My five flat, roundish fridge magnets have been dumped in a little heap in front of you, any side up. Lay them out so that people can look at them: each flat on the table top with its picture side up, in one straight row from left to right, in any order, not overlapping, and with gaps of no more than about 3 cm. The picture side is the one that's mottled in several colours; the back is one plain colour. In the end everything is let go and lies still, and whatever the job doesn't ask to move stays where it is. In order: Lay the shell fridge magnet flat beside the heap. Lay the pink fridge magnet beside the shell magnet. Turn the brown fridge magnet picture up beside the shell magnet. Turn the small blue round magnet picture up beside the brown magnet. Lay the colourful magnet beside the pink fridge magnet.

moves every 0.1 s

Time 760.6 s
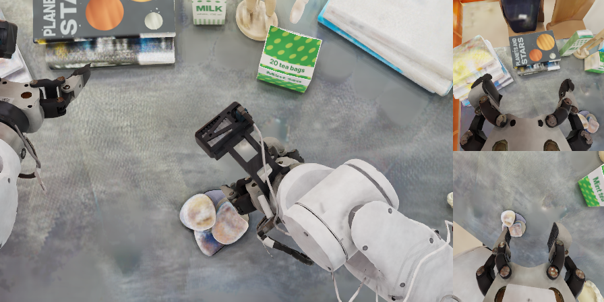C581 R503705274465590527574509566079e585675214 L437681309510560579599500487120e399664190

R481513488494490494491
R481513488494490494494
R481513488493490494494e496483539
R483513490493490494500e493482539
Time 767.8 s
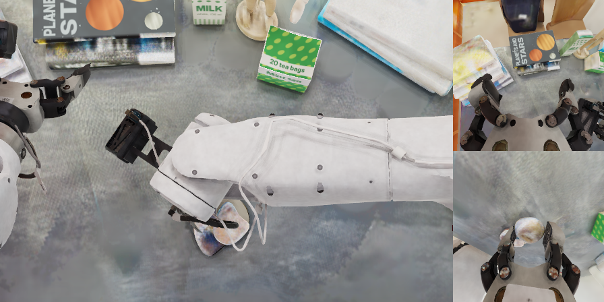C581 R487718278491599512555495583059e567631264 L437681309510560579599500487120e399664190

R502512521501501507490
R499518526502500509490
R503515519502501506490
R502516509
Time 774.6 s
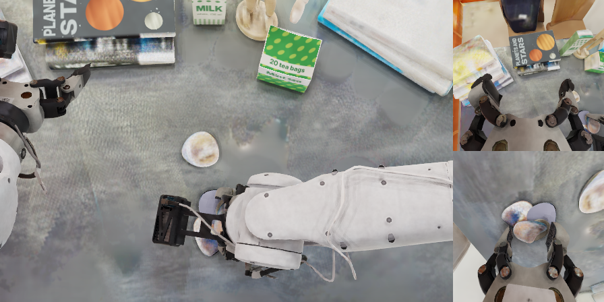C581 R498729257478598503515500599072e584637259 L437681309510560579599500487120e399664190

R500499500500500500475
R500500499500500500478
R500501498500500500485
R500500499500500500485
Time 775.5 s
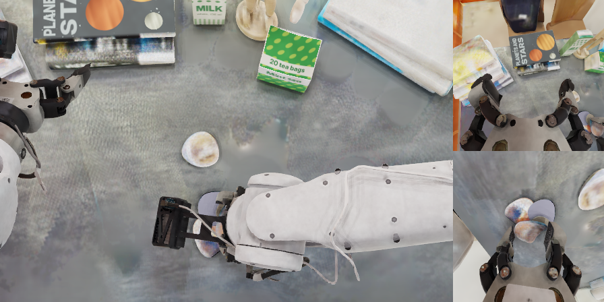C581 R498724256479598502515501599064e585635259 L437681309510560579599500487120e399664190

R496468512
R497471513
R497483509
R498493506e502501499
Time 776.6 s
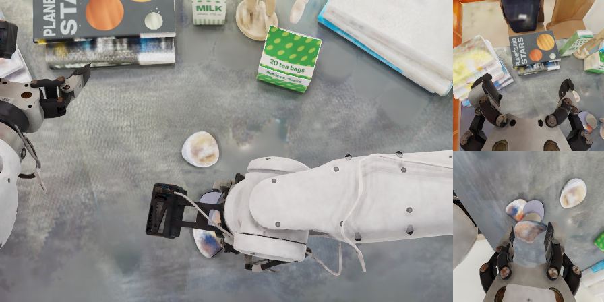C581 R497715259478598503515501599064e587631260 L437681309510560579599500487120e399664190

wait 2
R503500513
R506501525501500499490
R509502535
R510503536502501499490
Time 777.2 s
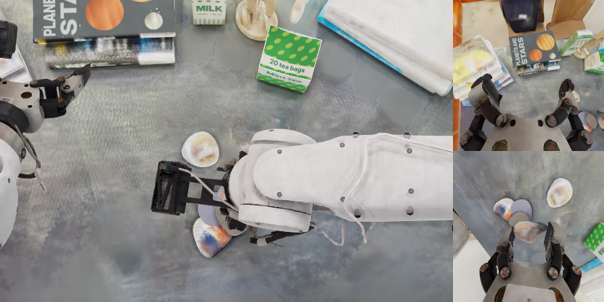C581 R499716269479598504514499599064e587630260 L437681309510560579599500487120e399664190

R507502523
R506505522501501499490
R507508528501500498490
R506506522e499505499
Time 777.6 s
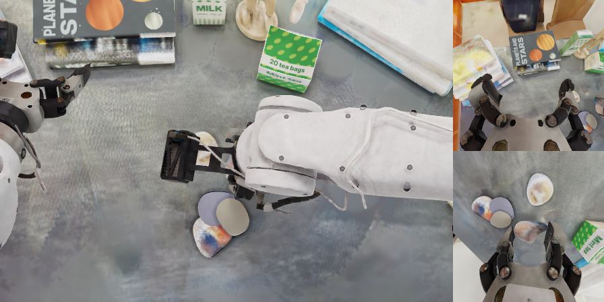C581 R502718279481598506515497599064e587629260 L437681309510560579599500487120e399664190

R504511518e498509498
R505520520501500500490
R506525519
R504526509
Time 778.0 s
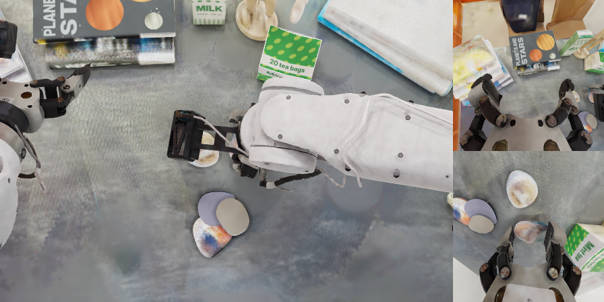C581 R504725287481598508515495599064e585632260 L437681309510560579599500487120e399664190

R502522502
R502516499
R501508498499500499516
R501504498499500499516
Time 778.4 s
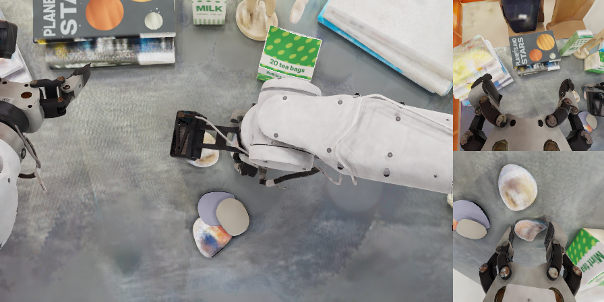C581 R504729288482598508515495599071e584635260 L437681309510560579599500487120e399664190

R500500498499500500513
R500498498
R500487497
R499476496
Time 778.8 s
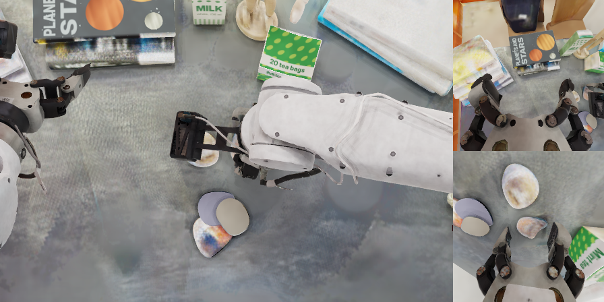C581 R505726287482598507515496599079e584634260 L437681309510560579599500487120e399664190

R496471493
R494472489e506496499
R495484491e504501498
R497495496
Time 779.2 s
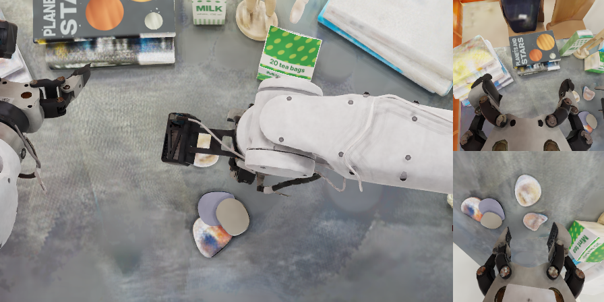C581 R503718284481598507515495599079e587631260 L437681309510560579599500487120e399664190

R501501498
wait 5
R499501492500501500500 L503499491499502498495
R499502485500502500500 L505498482498503495495
R498503480499503501496 L505497478497506492488
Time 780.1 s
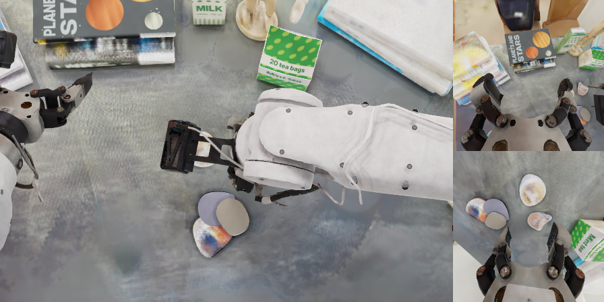C581 R502718281481598508518496598078e587632259 L439680304517561578598494483115e399663186

R499504480498504501500 L505497478496508489491
R499504480498504501494 L502497479495507489485
R499504480498505501500 L502497479495507490490
R499505479498505501494 L503498481495507489485
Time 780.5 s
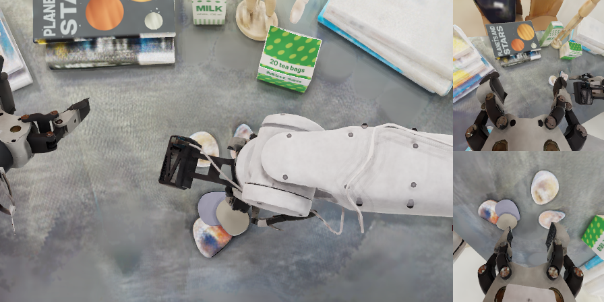C581 R502719273480598507526498597072e589635257 L442678296537561570593476472098e398661179

R499505479498504501500 L502498483495507489490
R499505480498504501494 L500499485495507489485
R499504481498505502500e504512492 L500499486495507489490
R499504482498505502500e504512492 L500500488495507489493
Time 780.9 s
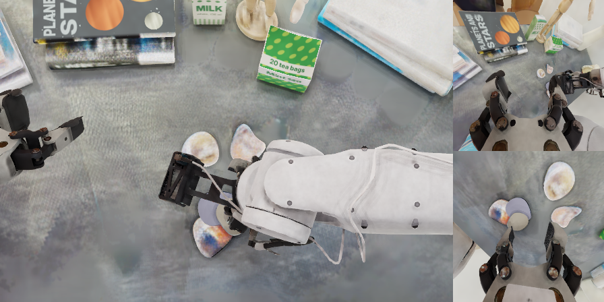C581 R501721266479597507532501595066e590638255 L444677289555558560584458464082e397660176

R498504485498504501500 L500501490495507490500
R498502491 L498502494497504494500
R499502493499502501500 L498500496497504494500
R499503492499503501500 L501499496497505492500
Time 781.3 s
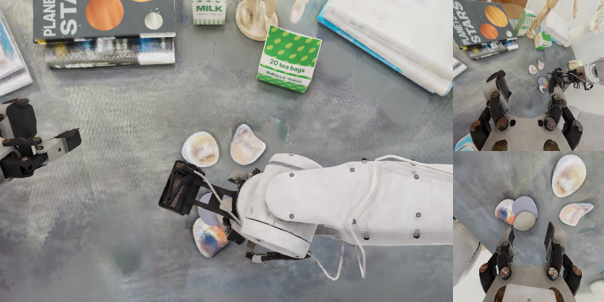C581 R501721262478597506537503593066e591640254 L445677286566554552575447460081e397660177

R499503492499503501500 L499500498497504494500
R499503493499503501500 L499500497497504495500
R500503494 L499499497498504495500
R500502495499501501500 L499500499499502497500
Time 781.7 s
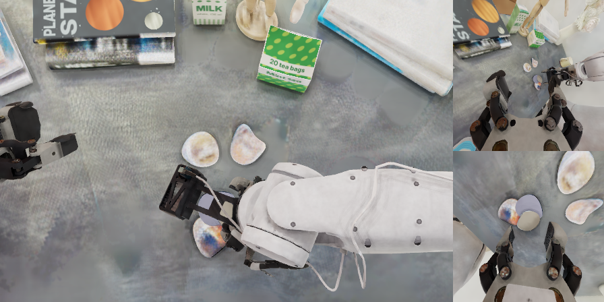C581 R501722260477597506540504592066e591641253 L445677285573550547568440458081e396660178

R499502496
R500502496
R500501497 Le495496500
R500501498 Le495496500
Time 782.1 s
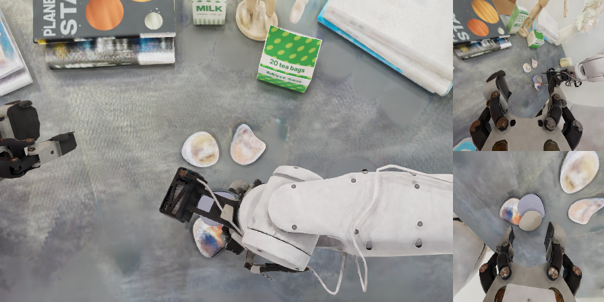C581 R500723259476597505540505591066e592642253 L445677285573550547568440458081e395659179

hold
hold
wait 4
R499503500500498501500
R499506500500496502500
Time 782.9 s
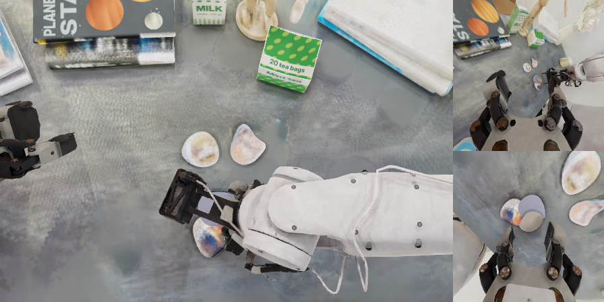C581 R500723259475597505538505592066e592642252 L445677285573550547568440458081e395659178

R501506500499497501500
R502506501499497501500
R500506500499496502500
R501506500499497501500
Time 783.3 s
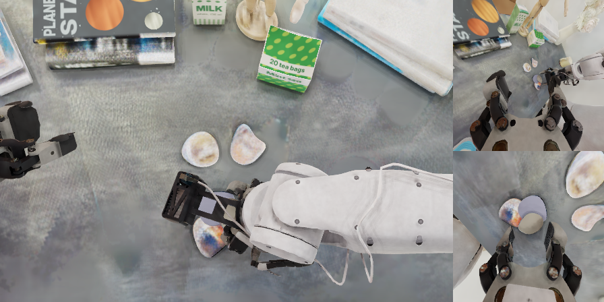C581 R500726259473596503533507594066e593642252 L445677285573550547568440458081e395659178

R501506500
R501506500
R500504499
R500504500
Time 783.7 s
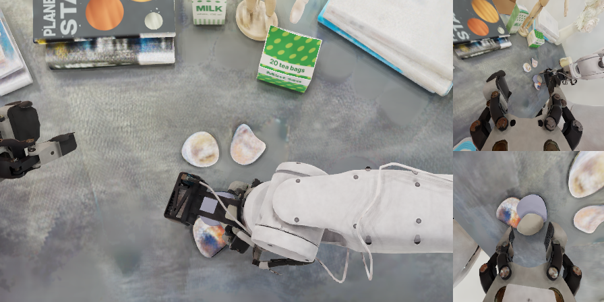C581 R500728259473596502533507594066e593643251 L445677285573550547568440458081e395659178

R499506500
R500505500
R500503499
R500502500
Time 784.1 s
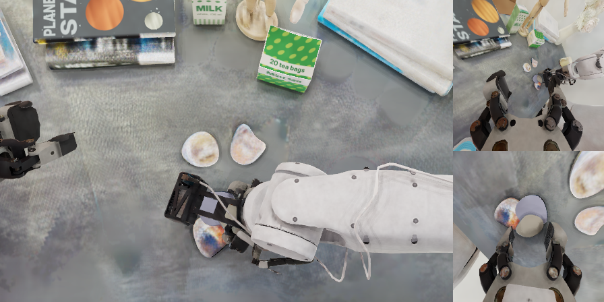C581 R500729259473596502533507594066e592644251 L445677285573550547568440458081e395659178

R500503499
R500503499
R499503499
R500500500
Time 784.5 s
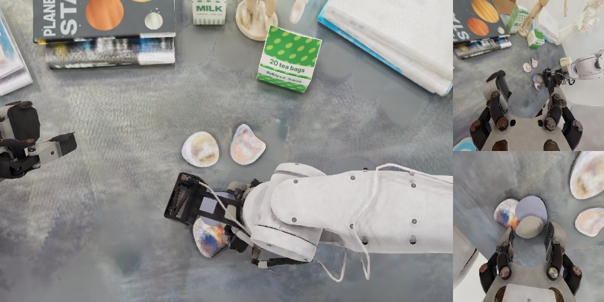C581 R500730259472596502533507594066e592644251 L445677285573550547568440458081e395659178

R500500500
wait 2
R500500500500500500494
R500499500500500500494
R501499500500500500475
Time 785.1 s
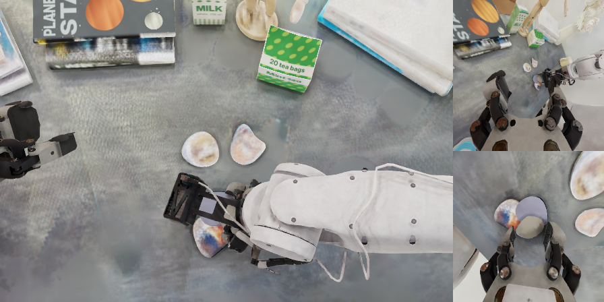C581 R500730259472596502532507594057e592644251 L445677285573550547568440458081e395659178

R501499500500500500478
R501500502500500500486
R501500501500500500486
R501500501500501500486
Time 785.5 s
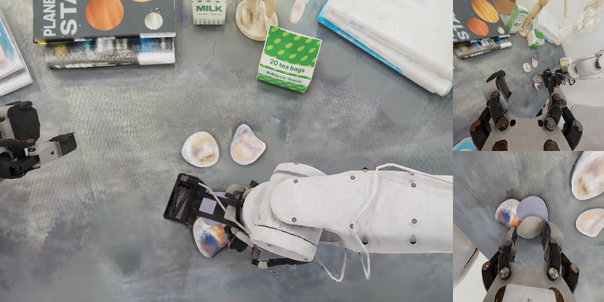C581 R500730259472596502532507594053e592644251 L445677285573550547568440458081e395659178

R501496501
R500491501
R498479502
R496470505
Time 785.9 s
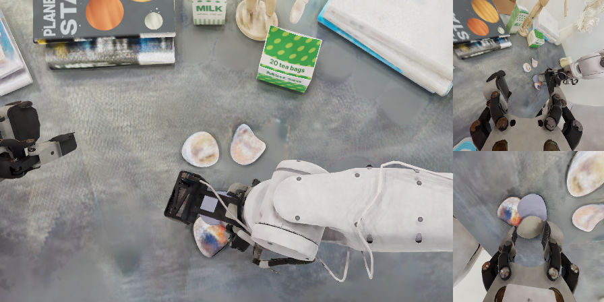C581 R501725259473596502533508594053e593642252 L445677285573550547568440458081e395659178

R495469508
R495471509
R496482506
R497493503
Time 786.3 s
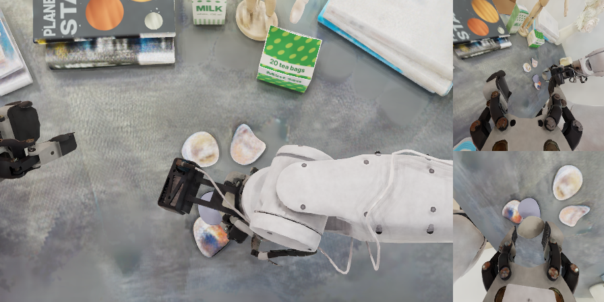C581 R500717262473596502533507594053e593638253 L445677285573550547568440458081e395659178

R499498499
R499499499
R499499499
R499498499
R499499499
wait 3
R499491501502498503490 L505498496499501498500
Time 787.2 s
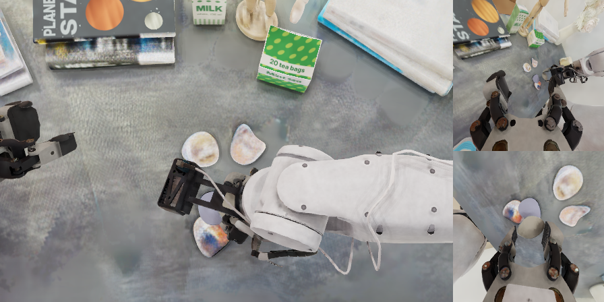C581 R499716262472596502532507594053e595638253 L445677285574549546567439458081e395659178

R498483502503497507490 L511496493498502496500
R498479505505497512490 L515496491497503494500
R498480505506496516490 L516496491496503492500
R499481504506495517490 L516496491496504492500
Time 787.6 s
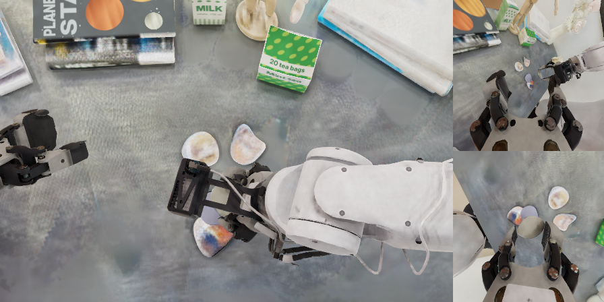C581 R497707264453588507525506597053e603636248 L451675281580544541560431459081e395659178

R499482503506495516490 L515497492496504492500
R498482503506496516490 L516496494496504492500e497499503
R498482503506496516490 L516496495496504491500e496498504
R498482504506496516490 L516497495497504492495
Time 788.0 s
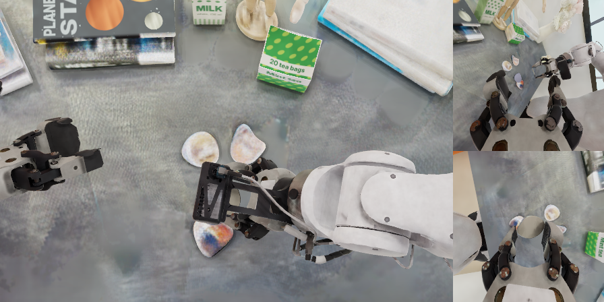C581 R496699265433573510517502599053e612634240 L457674278587536534548422460080e395659180

R497482504506496516490 L516498495497503492495
R496483504506495516490e512503481 L517496495496504492500
R496484505506495516490e509505484 L517497496496504492500
R496484506506496516490 L517497497497504491500
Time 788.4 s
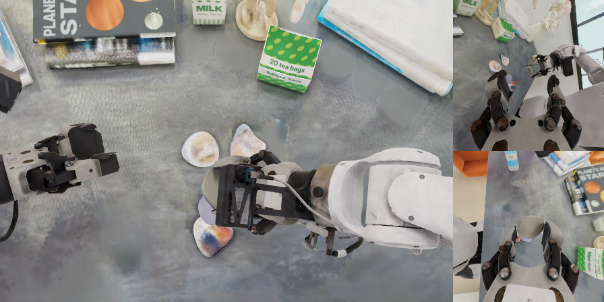C581 R493690267416553510509496599053e617635233 L464673276592527528537415463076e397661182

R496485506506496516490 L518497497496504491500e499501507
R494485506506496516490 L518497498496504491500e498500509
R494486507506496516490 L517499497496504492500
R492486506506495516490 L516499498496504492500
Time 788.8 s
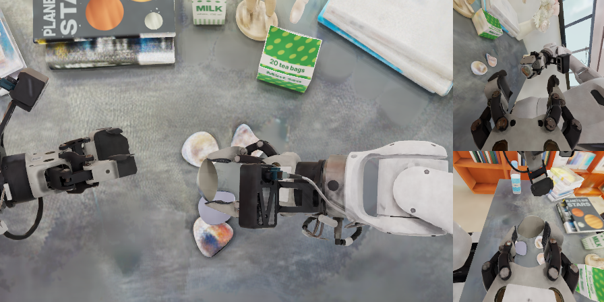C581 R490683269405530508504488599053e617637232 L471672275596517521523409467076e397662185

R492487507506495516490 L515498498497504492500
R491487507506495516490 L513497500497504492500
R490488507506495515490 L512498500496504491500e501502510
R493494504503497509490 L508498500498502495500e496498507
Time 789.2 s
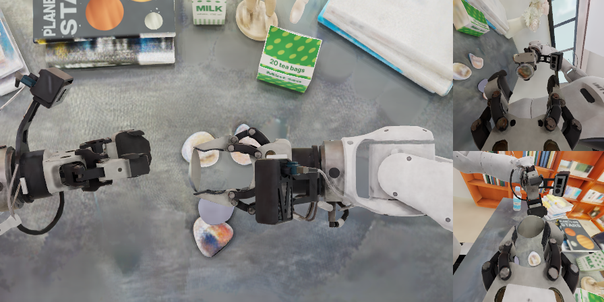C581 R487677271400508502501480598053e613641234 L475672275599506516511405471076e399664188

R494495504502498508490e491512502 L505501500498502497500
R493493504503497510490 L505499500499503495500
R493494505503497509490 L505499500498502495500
R496498503502499505490 L503498500499501497500e496497505
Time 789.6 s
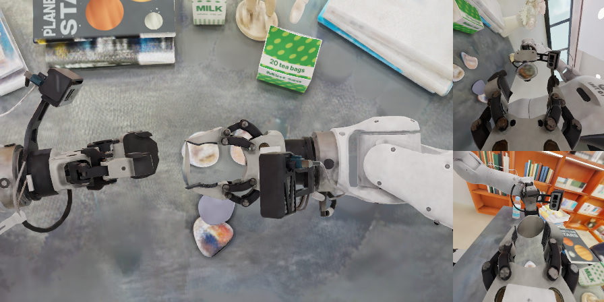C581 R484673273400495499500476597053e609645236 L477672274599501513505404473076e400664190

R496498502502500503490 L502498500500501498500e493496505
R496497502501499503490 L501500500
R495496503501499503490 L502500500500501498500
R496496503501499503490 L502499501
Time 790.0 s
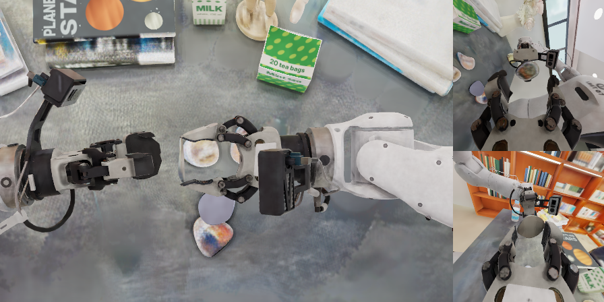C581 R483672274400491497500475597053e608646237 L477672274599499512502404474076e398663191

R496495502502499503490 L502499501499501498500e496497505
R496497502 L502498500e494496505
R497499502
hold
